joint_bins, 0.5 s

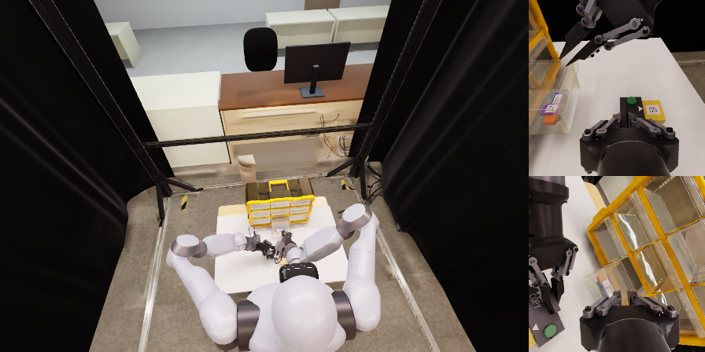R joints 27 67 -104 116 89 -24 67, 487 -52 146, 79 8 -61, 58 -42 70, 12. L joints -15 -53 97 -84 -57 -11 22, 408 -16 47, -2 -77 -64, -100 2 0, 13. Camera -80 74 1383, 63 -3 -78, -9 -100 -3

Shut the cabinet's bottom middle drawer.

131 139 75 128 60 132 138 5 128 128 128 128 128 128 128 5
